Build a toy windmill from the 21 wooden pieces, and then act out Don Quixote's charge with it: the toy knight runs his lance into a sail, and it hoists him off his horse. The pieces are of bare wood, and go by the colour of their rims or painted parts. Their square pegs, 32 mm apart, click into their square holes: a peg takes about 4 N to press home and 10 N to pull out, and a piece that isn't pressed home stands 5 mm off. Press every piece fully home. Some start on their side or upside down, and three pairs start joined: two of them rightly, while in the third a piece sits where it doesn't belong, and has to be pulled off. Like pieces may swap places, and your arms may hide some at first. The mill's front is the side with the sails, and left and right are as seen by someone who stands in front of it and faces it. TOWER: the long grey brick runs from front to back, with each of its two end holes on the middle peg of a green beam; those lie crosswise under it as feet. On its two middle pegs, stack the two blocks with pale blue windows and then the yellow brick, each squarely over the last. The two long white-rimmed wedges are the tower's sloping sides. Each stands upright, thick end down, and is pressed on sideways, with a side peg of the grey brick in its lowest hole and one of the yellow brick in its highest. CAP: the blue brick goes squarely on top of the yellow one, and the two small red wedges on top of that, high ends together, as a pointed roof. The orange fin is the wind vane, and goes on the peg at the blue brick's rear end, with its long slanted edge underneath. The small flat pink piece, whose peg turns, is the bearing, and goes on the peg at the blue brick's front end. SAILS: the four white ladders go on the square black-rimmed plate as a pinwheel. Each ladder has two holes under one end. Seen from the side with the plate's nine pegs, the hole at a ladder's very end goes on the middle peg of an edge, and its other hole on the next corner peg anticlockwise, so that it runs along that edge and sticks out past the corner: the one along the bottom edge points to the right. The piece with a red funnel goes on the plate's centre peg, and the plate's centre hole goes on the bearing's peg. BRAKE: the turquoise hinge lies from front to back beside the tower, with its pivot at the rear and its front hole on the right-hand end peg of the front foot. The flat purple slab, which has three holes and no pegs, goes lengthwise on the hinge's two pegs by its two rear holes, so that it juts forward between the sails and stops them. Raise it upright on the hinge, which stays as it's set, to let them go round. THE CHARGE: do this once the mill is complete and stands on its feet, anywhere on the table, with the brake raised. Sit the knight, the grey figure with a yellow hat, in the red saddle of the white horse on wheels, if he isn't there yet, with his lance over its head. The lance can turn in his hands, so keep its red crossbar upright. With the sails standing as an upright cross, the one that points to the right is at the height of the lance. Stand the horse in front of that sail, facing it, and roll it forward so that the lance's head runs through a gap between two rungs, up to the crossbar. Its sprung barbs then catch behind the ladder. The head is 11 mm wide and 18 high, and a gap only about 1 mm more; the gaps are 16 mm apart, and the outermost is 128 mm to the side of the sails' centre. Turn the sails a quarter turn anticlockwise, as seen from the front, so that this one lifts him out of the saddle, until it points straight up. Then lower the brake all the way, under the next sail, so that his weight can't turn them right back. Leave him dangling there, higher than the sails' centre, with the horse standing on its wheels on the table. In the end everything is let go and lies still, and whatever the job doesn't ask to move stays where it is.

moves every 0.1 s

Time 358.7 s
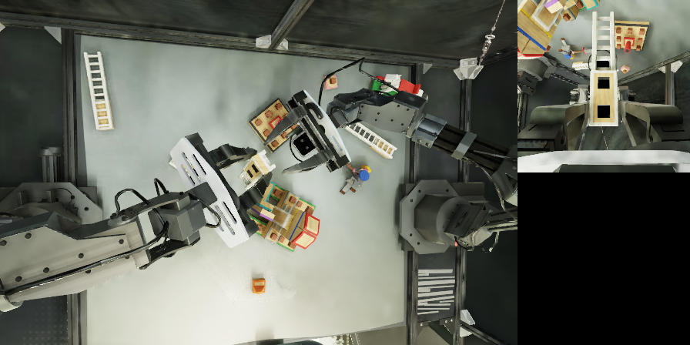C604 R530616255414481452449519584049 L526612253572563528552478417031

R481500487
R482503489
R484504490
R487505492
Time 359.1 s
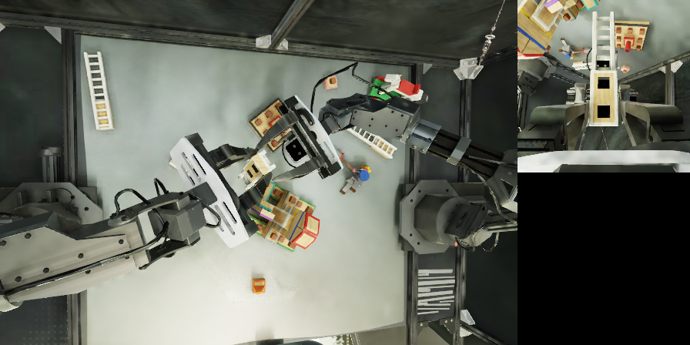C604 R526615252414480452449519584049 L526611253572563528552478417031

R489506493
R492507494
R494507495
R495506495
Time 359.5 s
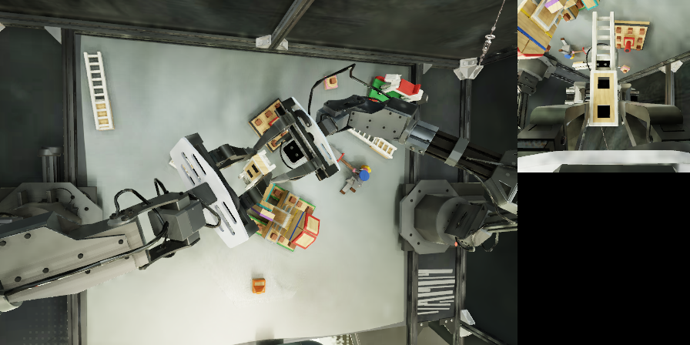C604 R524615252414480452449519584049 L526611253572563528552478417031

R495506496
R495506495
R496505496
R498503498
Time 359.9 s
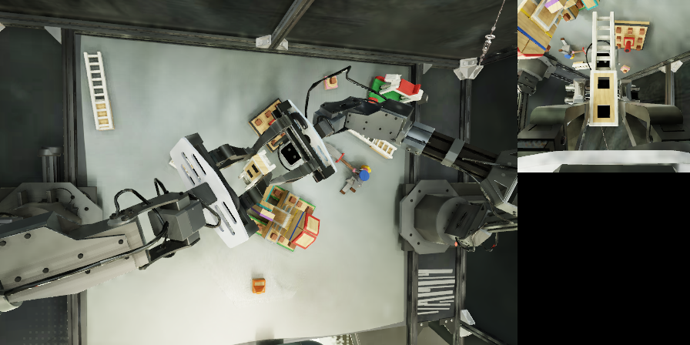C604 R523616250415481452448520583049 L526611253572563528552478417031

R499502499
hold
hold
R500500500500500500460
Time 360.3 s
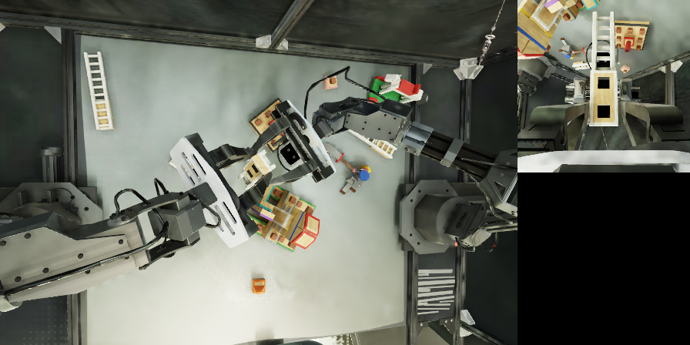C604 R523616250415481452448520583043 L526611253572563528552478417031

R500499501500500500460
R500500501500500499464
R500500500500500500470
R500500500500500500470
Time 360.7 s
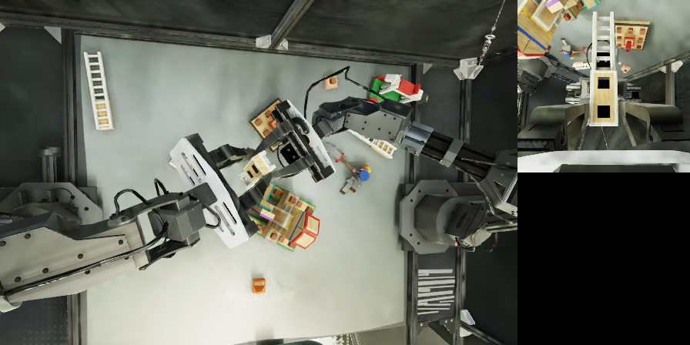C604 R523616250415481452448520583031 L526611253572563528552478417031

R501500500500500500470
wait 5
L500500501500500500514
L500500501500500500512
L500500500500500500510
hold
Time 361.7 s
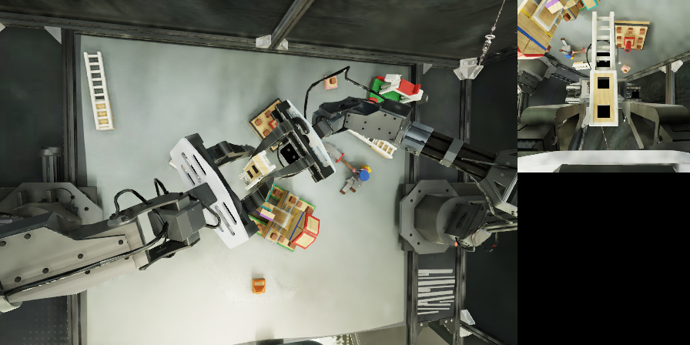C604 R523616250415481452448520583031 L526611253572563528552478417042

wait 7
L498498500
L496496499
L491491496
L487489494
L483486488498499500500
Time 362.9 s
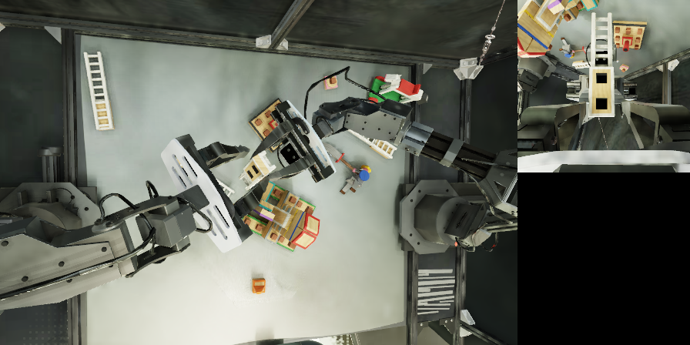C604 R523617250415481452448521583031 L523608252572563529552478418042

L481487482495499501500
R505501495502496497490 L479494468487497503500
R510502490505492495490 L479502458480494506500
R520509479511484488490 L477510443473491509500
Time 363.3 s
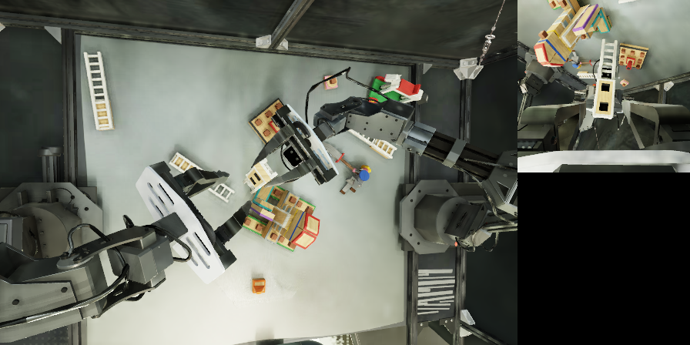C604 R525618247418487445443521580031 L515608241567571521559466426042

R529517473516477482490 L475515435469488512500
R538533475525473472490 L469520432469485516500
R544545480532472466490 L465522434471484520500
R545554500539477462490 L459523438476482522500
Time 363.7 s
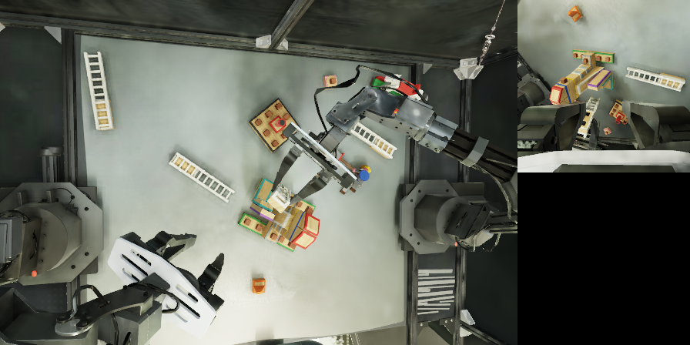C604 R539631238443532424427524564031 L504616218549587502579457456042

R544557518543482460490 L455525442479481524500
R540550542548490462490 L448526447484480526500
R536543556550494465490 L443528452489479528500
R529528569549499472490 L444527462494482526500
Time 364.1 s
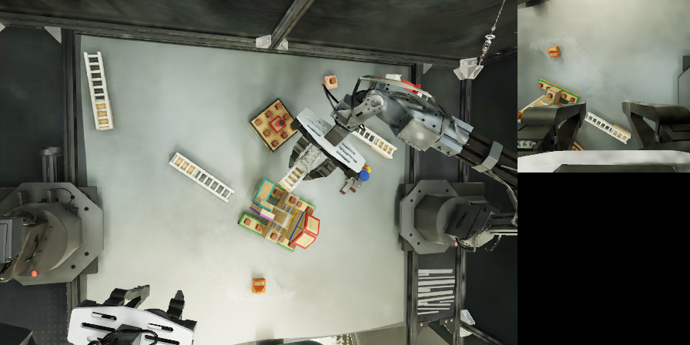C604 R554648251481586452430522568031 L486625200522597493596477487042

R524518575547503477490 L447526470498484523500
R517512565539504485490 L460520482501488517500
R511508553531503490490 L471515488502493512500
R504509533519501494490 L484509494501497508500
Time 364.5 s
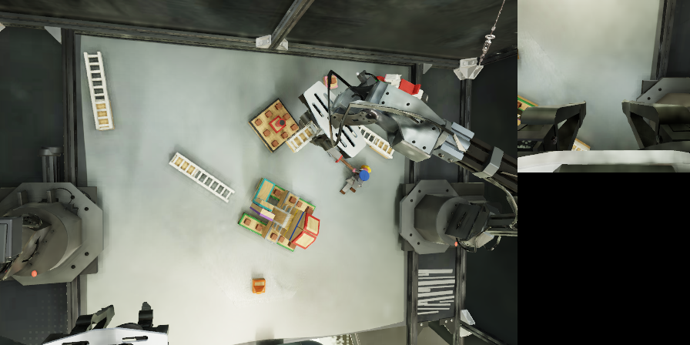C604 R561654271498600492437505577031 L473631194505600494600495501042

R501511518510500496490 L492505497500499504500
R498512508505499498490 L496503499
R498513504 L497503499
R497511502 L498502499
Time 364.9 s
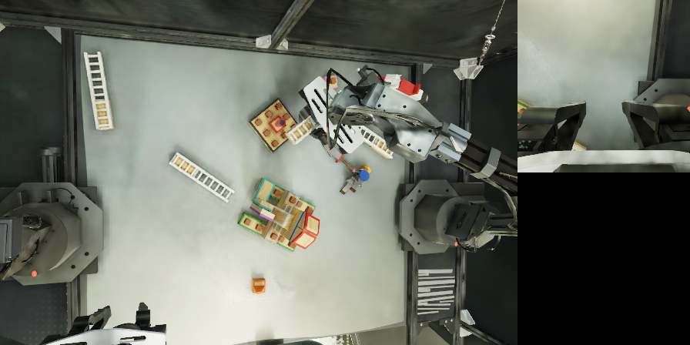C604 R562655274499600498437501577031 L472631194504600494600496501042

R499510501 L497502499
R499509501 L498502500
R499509500
R499507501
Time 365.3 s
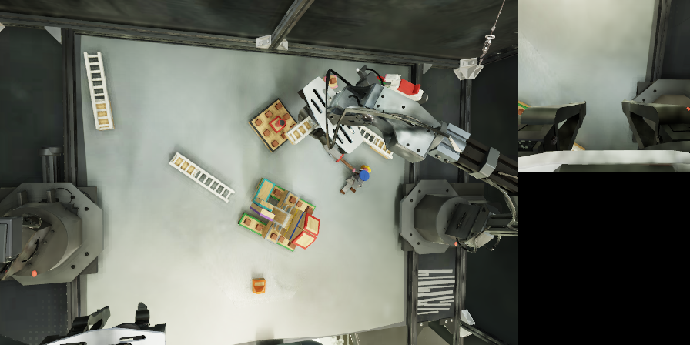C604 R562655274499600498436501577031 L472631193503600494600497501042

R499507501
R499506501
R499504500
hold
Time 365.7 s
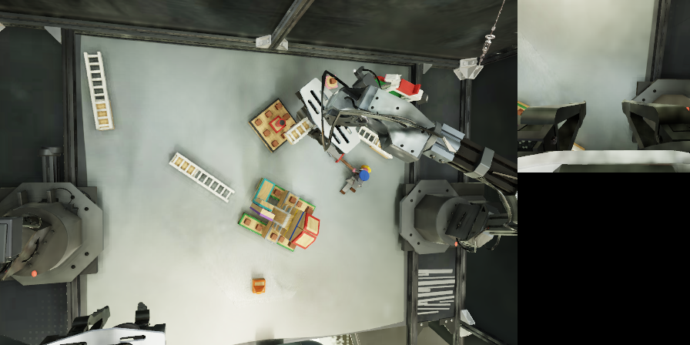C604 R561657274500600499436501577031 L472632193503600494600497501042

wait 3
R500501500
R500502501
R500505501
R500507501
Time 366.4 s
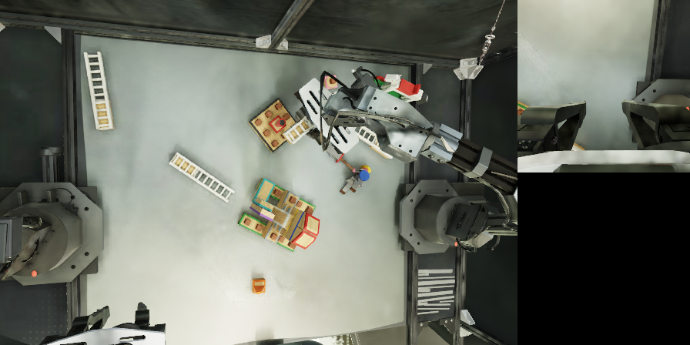C604 R561658274500600499436501577031 L472632193503600494600497501042

R501506499
R501507500
R502508500499500500490
R501509500
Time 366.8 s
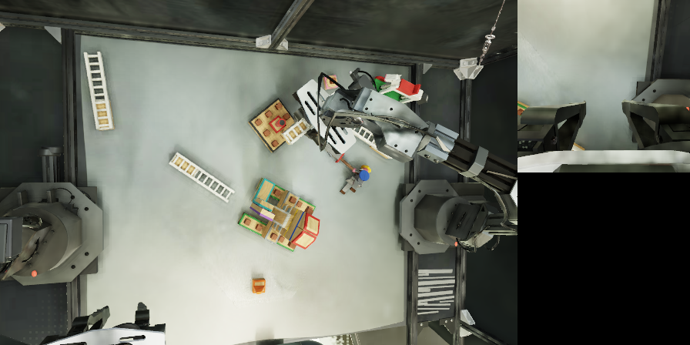C604 R561660274500600499436501577031 L472632193503600494600497501042

R501509500
R502509500
R503509501
R502509501
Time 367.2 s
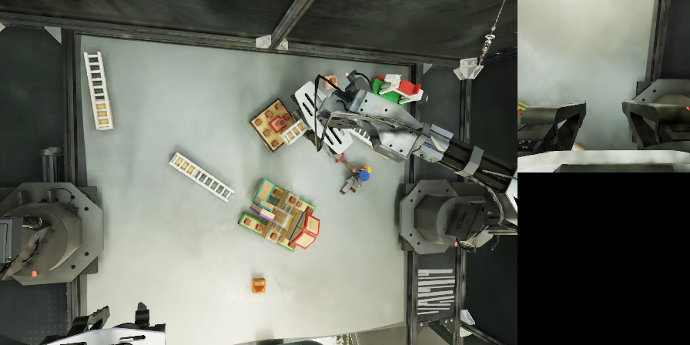C604 R561663274500600499436501577031 L472632193503600494600497501042

R502509501
R502508501
R502508501
R502508501
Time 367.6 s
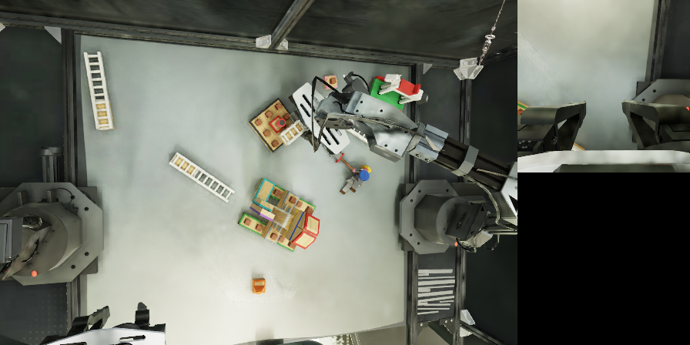C604 R561666274500600499436501577031 L472632193503600494600497501042

R502507502
R501506503
R501504502500500501490
R501503503
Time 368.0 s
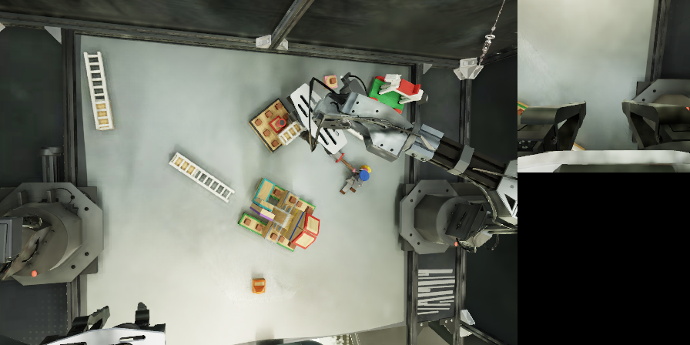C604 R560668274499600499436500577031 L472632193503600494600497501042

R502502503
R502500503
R503500502
R503500502
R502499502
R502499502
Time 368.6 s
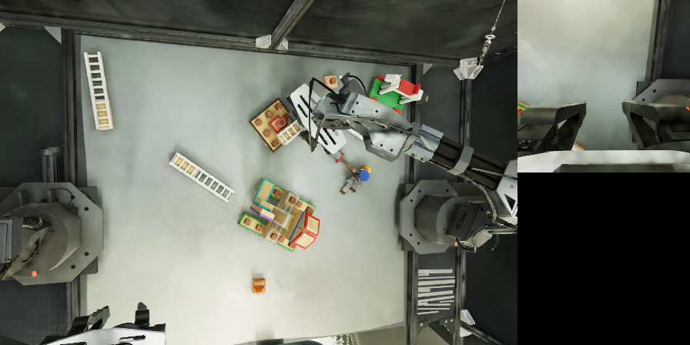C604 R560668274499600499436500577031 L472632193503600494600497501042

R502500502
R502500502
R502499501
R501499501
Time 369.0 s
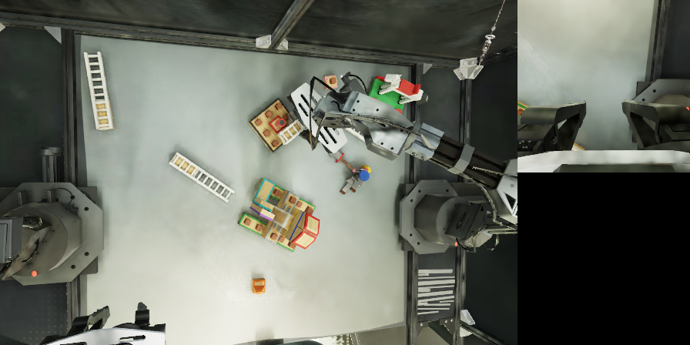C604 R561668275499600499436500577031 L472632193503600494600497501042

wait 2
R501499502
R502499502
R501500502
R501501502500500499490
R502503501
R501503501
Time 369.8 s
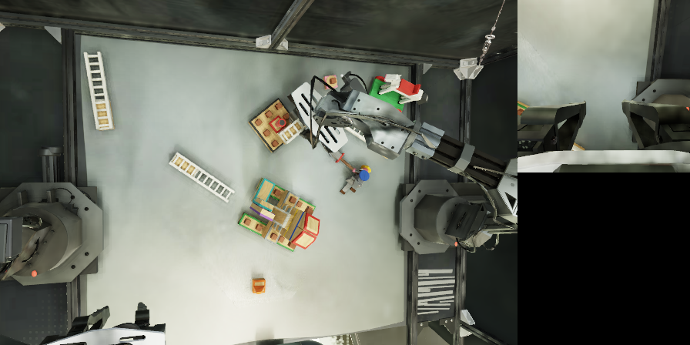C604 R561668275499600499436501577031 L472632193503600494600497501042

R501505501
R501506500
R502508499499500498490
R502510498
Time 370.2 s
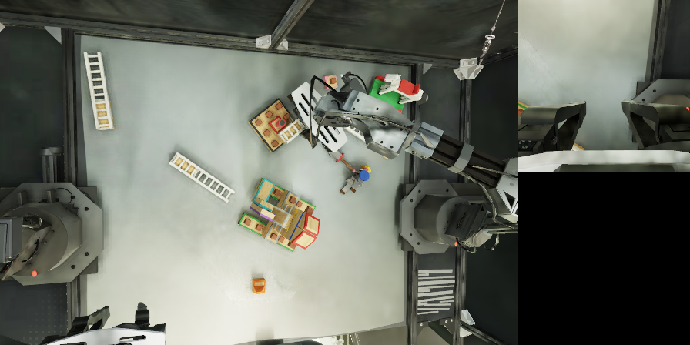C604 R561669275500600498436501577031 L472632193503600494600497501042

R502510498
R502510499499500498490
R504511498499500497490
R504513498499500497490
R505515497499500496490
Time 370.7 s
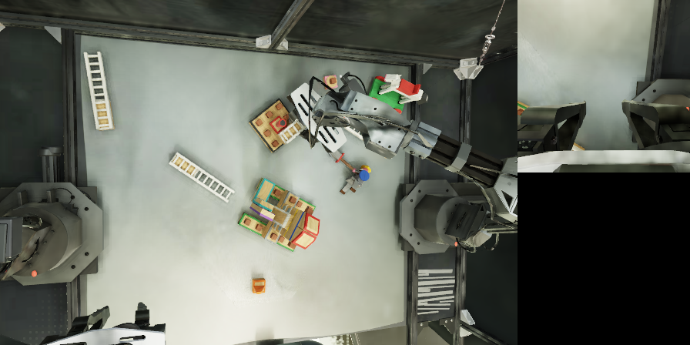C604 R562670275500600498436501577031 L472632193503600494600497501042

R506517497498500496490
R507517496498500496490
R507516497498500496490
R508518496498500496490
R509521496498500495490
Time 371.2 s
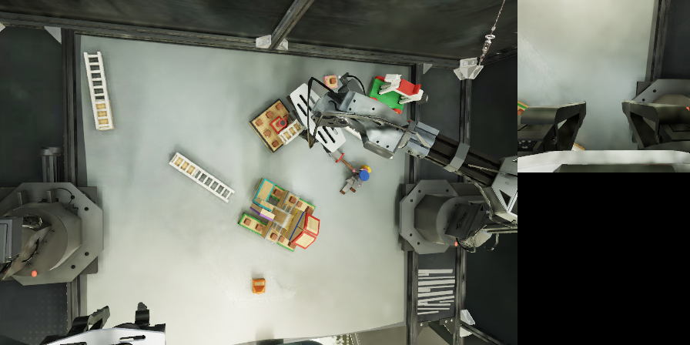C604 R562671275500600498436502577031 L472632193503600494600497501042

R510522495498500495490
R510524495498500494490
R500500500500500500490
R500500500
R501503499
R501504499
R501504499500500499514
R501504499500500499505
R501503499
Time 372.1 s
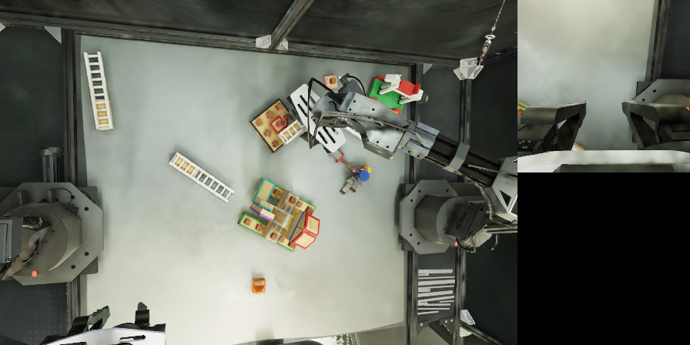C604 R562671275501600498436502577039 L472632193503600494600497501042

R500502500
hold
hold
hold
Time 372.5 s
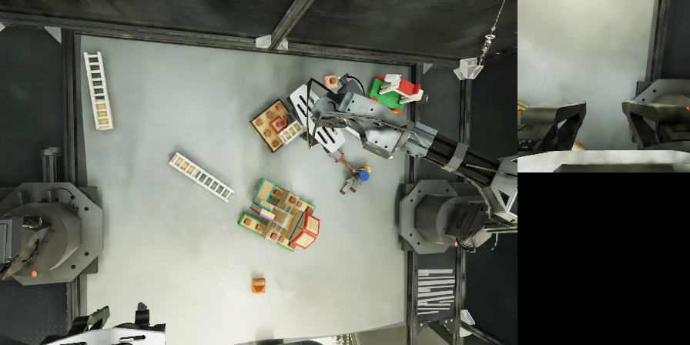C604 R562672275501600498436503577036 L472632193503600494600497501042

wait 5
R499497500 L506499503501496501500
R499495500 L513499506501492500500
R499490500 L526500517501483500512
R499485501 L537501526501476499512
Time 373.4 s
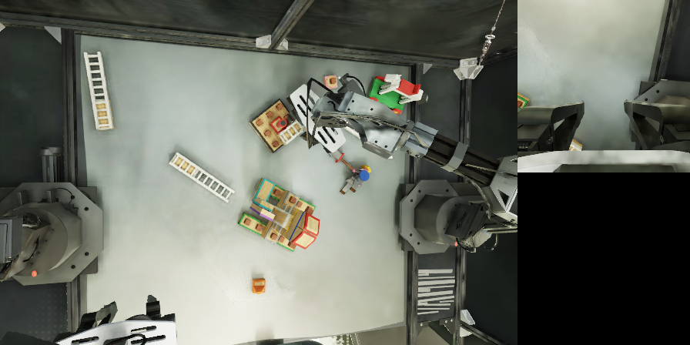C604 R563671275502600497436504577036 L477632197502600496599499513049

R497476501 L545507539501470500507
R495467502 L547513548501466500500
R492451500501498502500 L543520555501466500500
R490442498501496503500 L537525559501467499500
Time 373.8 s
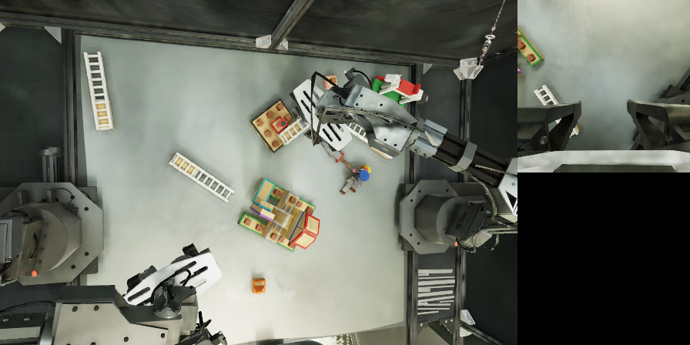C604 R562662275503600497436505577036 L491639213501600498587500550053

R491430488501492503500 L529531560502469499500
R492424479501488503500 L523535561502471500500
R497425463501483503500 L514534555501475500500
R503429454501479503500 L507533549501479500500
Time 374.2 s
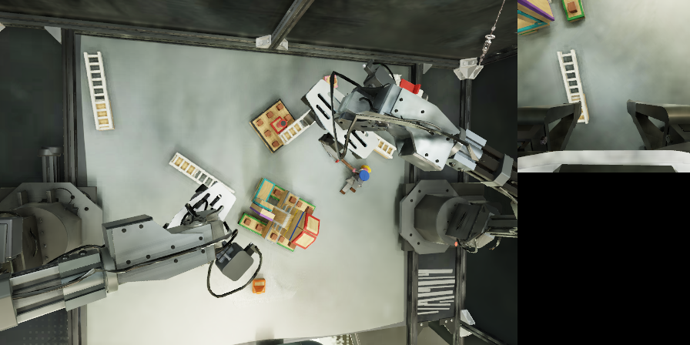C604 R561640268503600497425504566036 L498651233501600500565500576053

R512438445500475503500 L501526534501485500500
R518446439500472503500 L499519524501489500500
R527460435500469502500 L499509512500495500500
R533470432500467502500 L499504506
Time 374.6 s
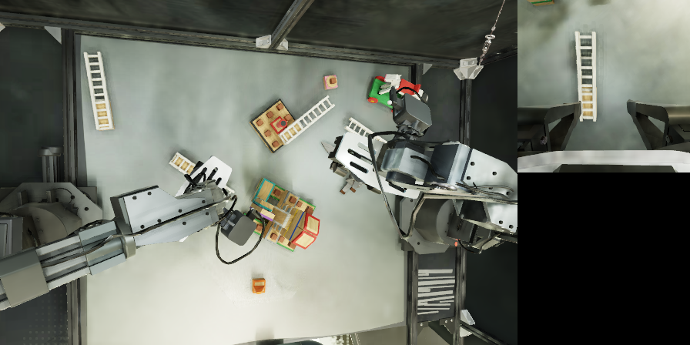C604 R567623248501600498407501537036 L499657241501600500556500583053

R541483434500465501500 L498500503
R546491436500464501500 L499499501
R552502440500463501500 L499499501
R555510444499463501500 L499499501
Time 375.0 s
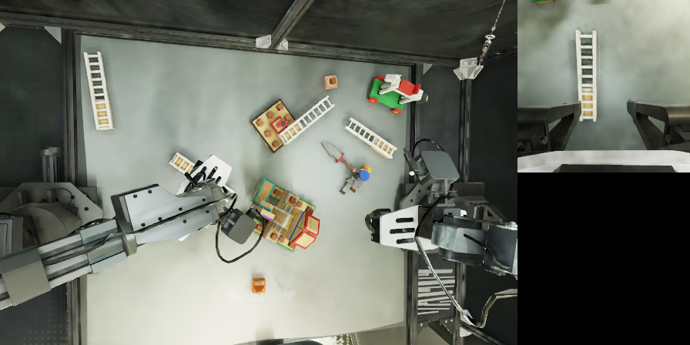C604 R583619226500600498400500493036 L499657241500600500555500583053

R558518450499463501500 L499499501
R561525455499463500500
R556527465500466500500
R552528472500470500500
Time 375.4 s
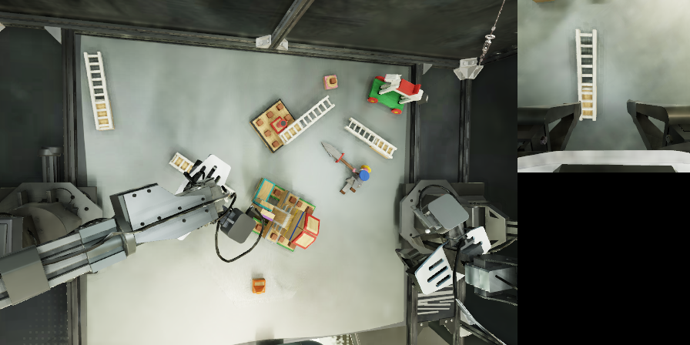C604 R603626211499600498413498451036 L498657241500600500555500583053

R538523482500478500500
R527519489500484499500
R514513494500492498500
R506508497500496498500
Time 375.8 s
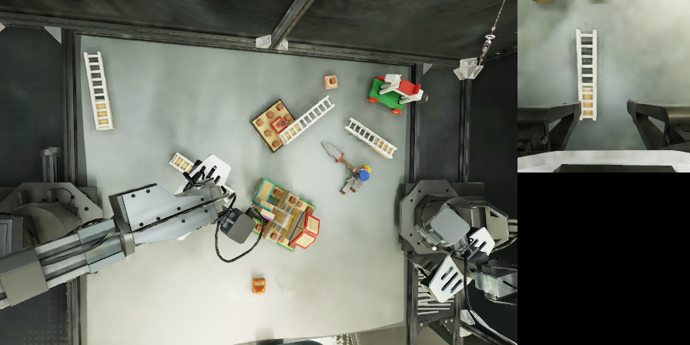C604 R612630208498600497422497438036 L498657241501600500555500583053

R503506498
R501505498
R502505498
R501505498
R501505499
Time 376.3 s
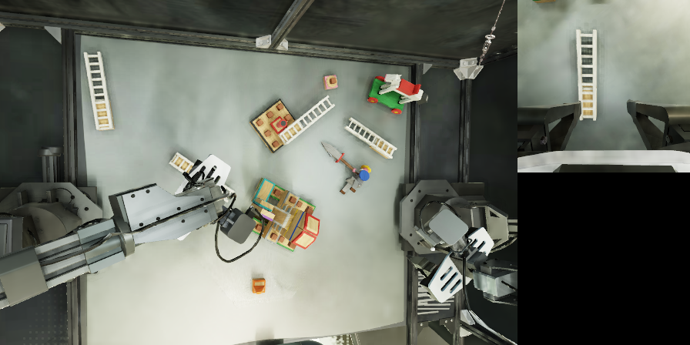C604 R612631208499600497423498437036 L498657241501600500555500583053

R500503499
hold
hold
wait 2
L500502505
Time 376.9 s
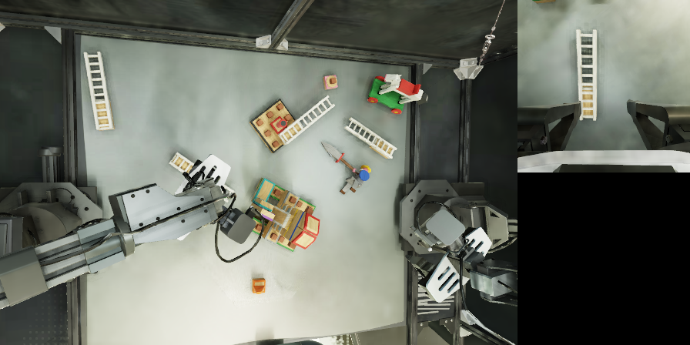C604 R612632207500600497423498436036 L498657241501600500555500583053

L500504509
L501511516
L501517519
L501522519
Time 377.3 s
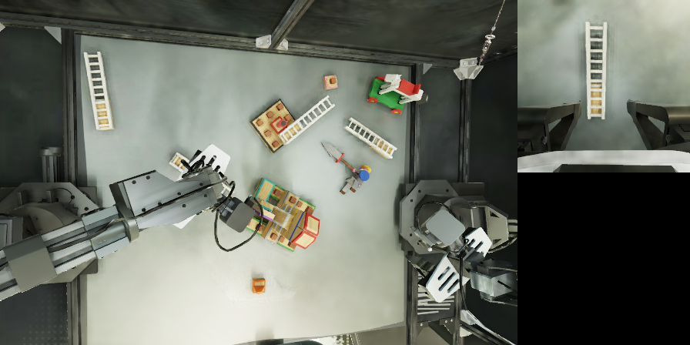C604 R612632207500600497423498436036 L499660247502600500556499583053

L500525516
L498526509
L499525504
L499524501
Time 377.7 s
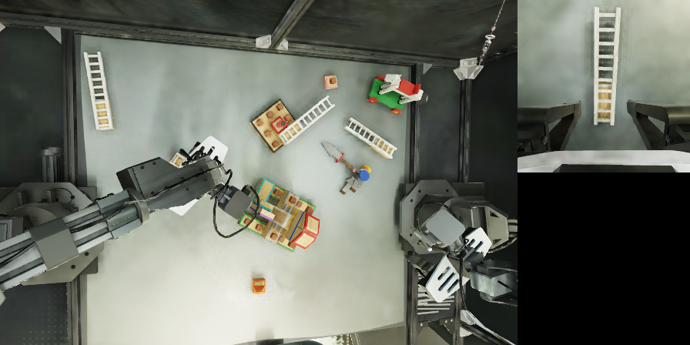C604 R612632207500600497423498436036 L499667250502600501555499583053

L499523500
L498520500
L498517499
L498513500
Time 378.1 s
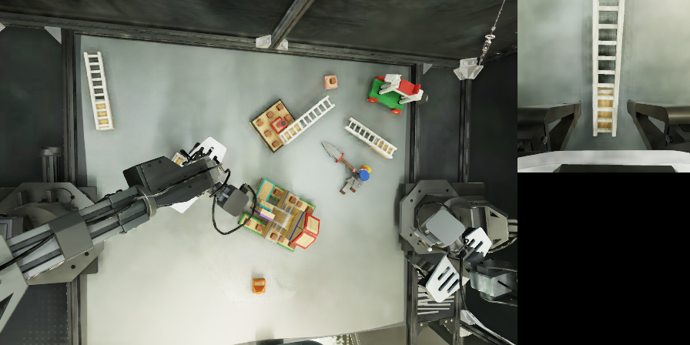C604 R612632207500600497423498436036 L499673250502600501555499583053

L498510499
L499506500
L498504499
L498503499
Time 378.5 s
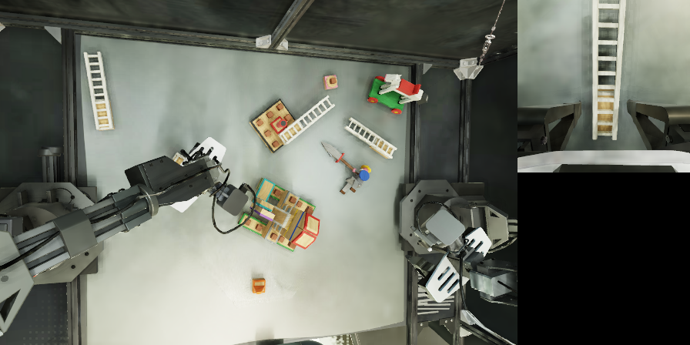C604 R612632207500600497423498436036 L499675250501600501555499583053

L498503499
L498503499
L498503499
hold
hold
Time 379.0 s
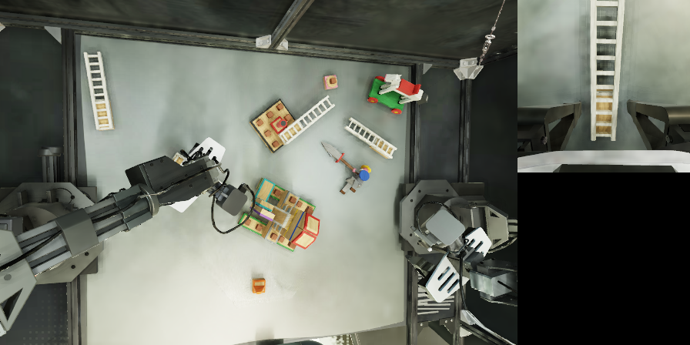C604 R612632207500600497423498436036 L498675250501600500555499583053

hold
hold
L500500500500500500460
L500500500500500500460
L501500500500500500460
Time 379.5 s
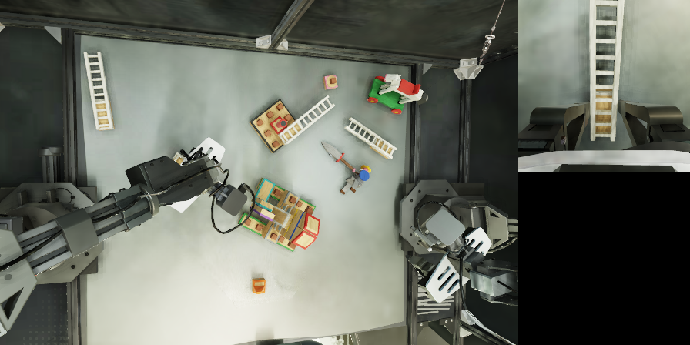C604 R612632207500600497423498436036 L498676250501600500555499583031

L501500500500500500469
L500500500500500500469
L500500500500500500469
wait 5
L500498500
L500497500
L502493501
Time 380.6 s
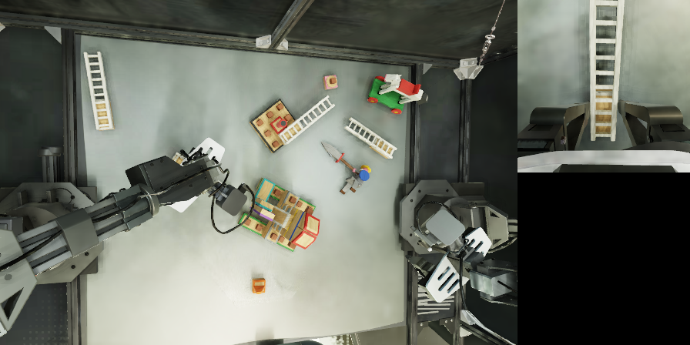C604 R612632207500600497423498436036 L498676250500600500555500583031

L503490501501499499490
L513482507501490499490
L523475511501482498490
L538468520502468498490
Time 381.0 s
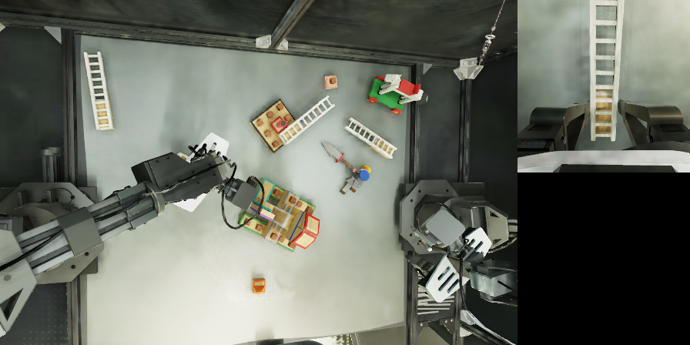C604 R612632207500600497423498436036 L502670252499600500541500591031

L547466525502458498490
L553465530502449499490
L556465533502444499490
L555469534502442498490
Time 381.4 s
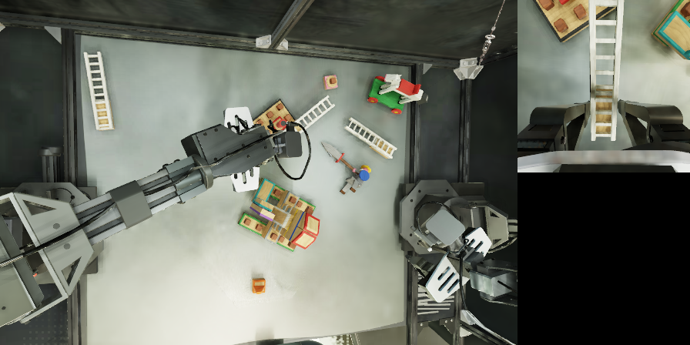C604 R612632207500600497423498436036 L519660261498600500477499597031

L553471534502442498490
L549476533502442498490
L546478532503442498490
L542484531503442498490
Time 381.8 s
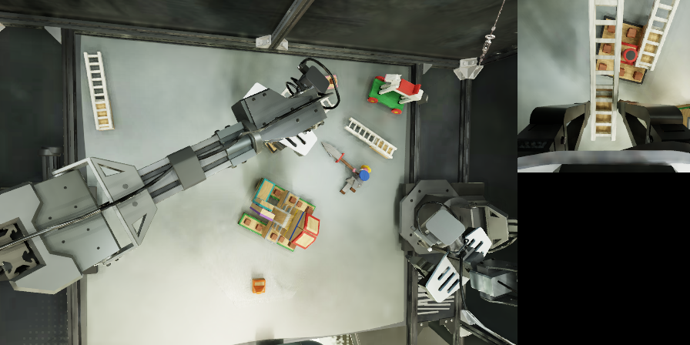C604 R612632207500600497423498436036 L535655271497600500416498554031

L538486531503443498490
L533492530502442498490
L529494530503442498490
L524498527503446498490
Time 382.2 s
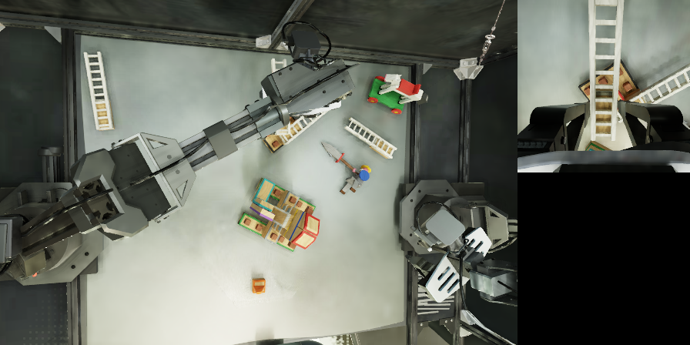C604 R612632207500600497423498436036 L547656280497600498401496483031

L520500524503450498490
L514499519503461498490
L510498515502470498490
L507494510503484497490
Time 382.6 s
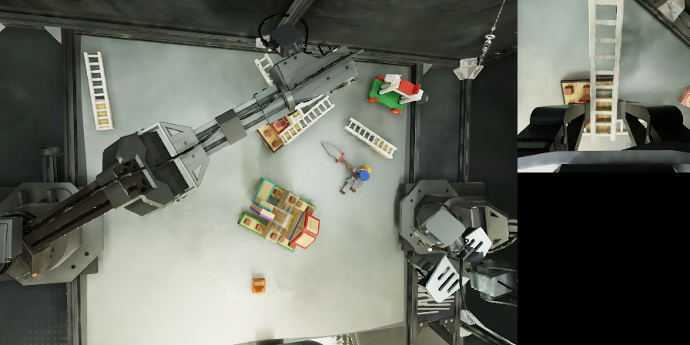C604 R612632207500600497423498436036 L551660286497600498420496441031

L504491506503493497490
L503489504503497497490
L502489503502498498490
L501488503502499497490
